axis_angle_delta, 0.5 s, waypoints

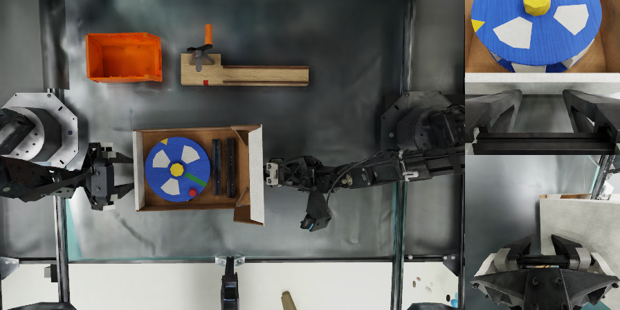R -83 -89 66, -1 67 -74, -2 74 67, 44. L -94 239 31, 1 -65 -76, -100 -2 1, 44. Camera -22 5 864, -3 -1 -100, 0 -100 1

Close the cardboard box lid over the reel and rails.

right position: -0.2 1.7 0.0; rotation: -0.81 -0.54 -0.22 1.3; gripper: 4.5
left position: 0.0 0.0 0.0; gripper: 4.5
